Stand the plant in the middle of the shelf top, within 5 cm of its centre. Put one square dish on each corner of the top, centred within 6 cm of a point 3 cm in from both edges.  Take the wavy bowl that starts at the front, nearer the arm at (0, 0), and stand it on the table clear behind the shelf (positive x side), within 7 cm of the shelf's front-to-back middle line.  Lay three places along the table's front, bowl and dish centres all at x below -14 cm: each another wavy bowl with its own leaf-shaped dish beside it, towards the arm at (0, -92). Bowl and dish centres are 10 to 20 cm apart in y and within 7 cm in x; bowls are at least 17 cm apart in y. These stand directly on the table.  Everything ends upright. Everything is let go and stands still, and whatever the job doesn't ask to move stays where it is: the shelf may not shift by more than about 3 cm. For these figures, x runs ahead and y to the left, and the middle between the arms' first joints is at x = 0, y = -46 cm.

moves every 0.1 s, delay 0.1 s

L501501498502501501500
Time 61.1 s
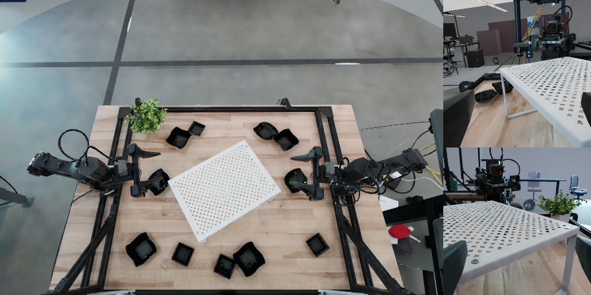C565 R558683316401496514514495599080 L450681319598494521521510403080

L502502492506504505500
L504503484513508511500
L506506476520512516500
L507509470525516519500
L507513465529520522500
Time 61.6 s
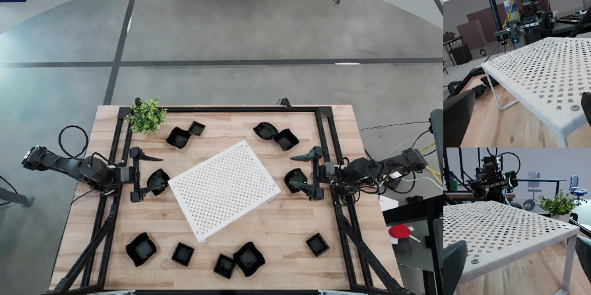C565 R558683316401496514514495599080 L452684310599511506501537407080

L505516460531525523500
L503518457532529522500
L500521455532531521500
L497521456530533519500
L494523459527533518500
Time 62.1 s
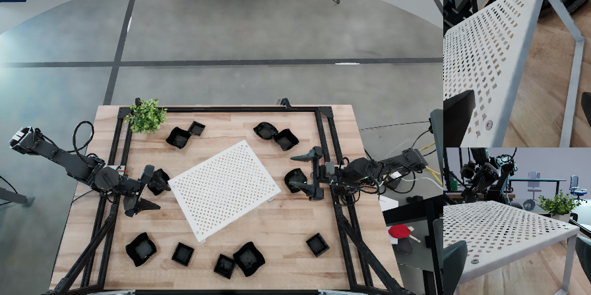C565 R558683316401496514514495599080 L454694289582553477443567453080

L492522462523532517500
L490520466520529514500
L491516473515524511500
L492513480511518509500
L495507488506511505500
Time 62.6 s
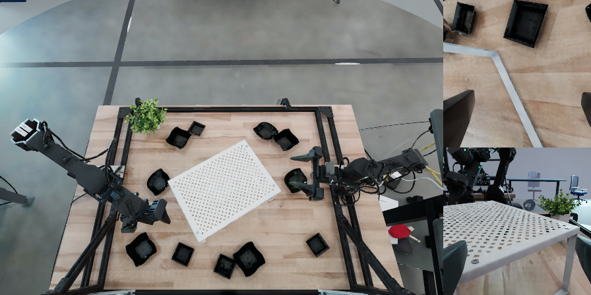C565 R558683316401496514514495599080 L449704274553578467418557504080

L499502495502505502500
hold
hold
hold
hold
